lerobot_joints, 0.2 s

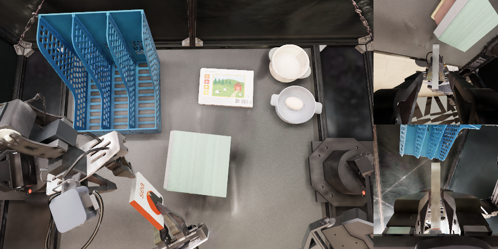R joints 32 41 -14 -93 92 -78, -80 77 229, 86 51 6, -48 85 -23, 12. L joints 14 -21 12 -28 80 79, -15 135 310, -39 -43 -81, 49 -85 21, 40. Camera 15 -5 788, 17 3 -99, 0 -100 -3
{"right_j1.pos": 31.5, "right_j2.pos": 40.5, "right_j3.pos": -14.2, "right_j4.pos": -92.6, "right_j5.pos": 92.3, "right_j6.pos": -78.4, "right_grip.pos": 20, "left_j1.pos": 14.1, "left_j2.pos": -20.7, "left_j3.pos": 11.7, "left_j4.pos": -28.4, "left_j5.pos": 79.8, "left_j6.pos": 79.4, "left_grip.pos": 63}

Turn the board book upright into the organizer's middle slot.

{"right_j1.pos": 31.4, "right_j2.pos": 39.7, "right_j3.pos": -14.6, "right_j4.pos": -92.8, "right_j5.pos": 92.4, "right_j6.pos": -78.7, "right_grip.pos": 0, "left_j1.pos": 14.0, "left_j2.pos": -20.7, "left_j3.pos": 11.7, "left_j4.pos": -28.4, "left_j5.pos": 79.8, "left_j6.pos": 79.3, "left_grip.pos": 63}
